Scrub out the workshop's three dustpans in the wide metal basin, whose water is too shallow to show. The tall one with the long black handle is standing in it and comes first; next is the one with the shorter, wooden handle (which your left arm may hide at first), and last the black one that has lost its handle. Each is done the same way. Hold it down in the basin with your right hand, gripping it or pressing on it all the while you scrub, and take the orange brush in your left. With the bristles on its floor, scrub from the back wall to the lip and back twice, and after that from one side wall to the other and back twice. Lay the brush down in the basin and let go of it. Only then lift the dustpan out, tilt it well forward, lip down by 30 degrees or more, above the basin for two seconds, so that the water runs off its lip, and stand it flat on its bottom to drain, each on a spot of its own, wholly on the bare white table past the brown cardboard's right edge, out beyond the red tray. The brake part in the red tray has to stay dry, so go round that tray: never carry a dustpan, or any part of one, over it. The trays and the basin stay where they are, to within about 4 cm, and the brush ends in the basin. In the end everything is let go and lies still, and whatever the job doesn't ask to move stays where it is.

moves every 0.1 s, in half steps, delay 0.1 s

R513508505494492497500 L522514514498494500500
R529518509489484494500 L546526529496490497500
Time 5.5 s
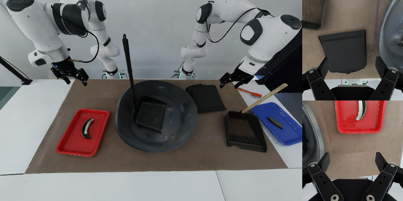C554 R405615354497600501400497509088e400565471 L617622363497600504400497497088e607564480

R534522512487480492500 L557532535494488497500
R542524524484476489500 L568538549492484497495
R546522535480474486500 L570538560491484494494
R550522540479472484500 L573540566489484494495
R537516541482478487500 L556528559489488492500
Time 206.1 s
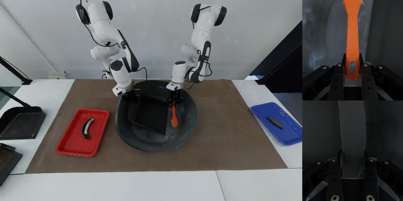C554 R472680371518598496403519518040e411566469 L551689370497589455400499503024e597565478

R499508504 L509462520
R499508504 L507466520
R499508504 L506466521
R499508504 L506466521
R499508504 L506472523
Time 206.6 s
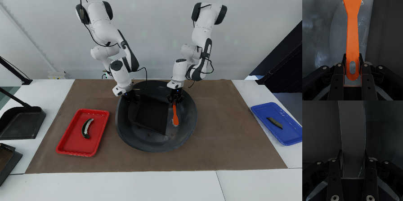C554 R472680371518598496403519518040e411566469 L551685369498589455400499503024e598565481

R499508504 L504476523
R499508504 L503482525
R499508504 L502486525
R499508504 L503488525
R499508504 L503488525
R499508504 L504488523
R499508504 L504488523
R499508504 L504488523
R499508504 L504488523
R499508504 L504488523
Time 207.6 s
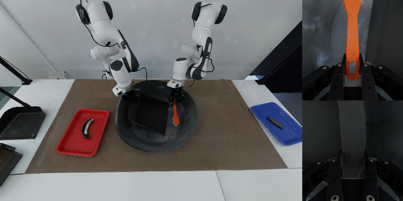C554 R472680371518598496403519518040e411566469 L551684370498589455400499503024e599564482

R499508504 L502488523
R499508504 L503490517
R499508504 L504494511
R499508504 L505498505
R499508504 L506502501
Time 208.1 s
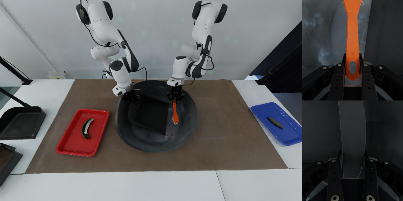C554 R472680371518598496403519518040e411566469 L551682372499590456400500504024e600564485

R499508504 L504502501
R499508504 L504502499
R499508504
R499508504
R499508504
R499508504
R499508504
R499508504
R499508504
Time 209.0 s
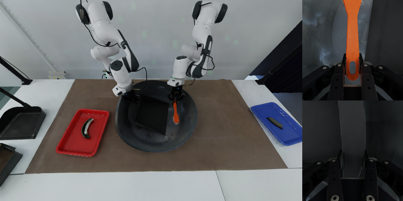C554 R472680371518598496403519518040e411566469 L552683372499590457400500503024e600564485

R499508504
R499508504
R499508504
R499508504
R499508504
R499508504 Le500500500
R499508504 L499498496500504498490e498500498
R499508504 L499498492501508496490e497502495
R499508504 L499496486501512492490e496502491
R499508504 L498492477500516488490e492504486
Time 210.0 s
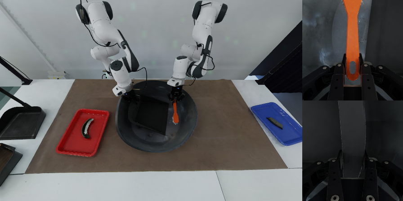C554 R472680371518598496403519518040e411566469 L552683372498590457400502508024e600564485

R499508504 L498490469503520482490e489504482
R499508504 L495488460504524480490e484506475
R499508504 L490486453506528477490e481508468
R499508504 L487490449506532477490e477510461
R499508504 L482494446509536475490e472512452
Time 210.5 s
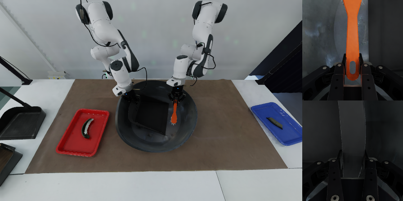C554 R472680371518598496403519518040e411566469 L553679369502591459403512523024e599564484

R499508504 L478498445511540474490e467514445
R499508504 L474502444513542472490e466516443
R499508504 L470502444515544472490e464518440
R499508504 L465500445517548473490e463520438
R499508504 L463500446517550475490e463522438
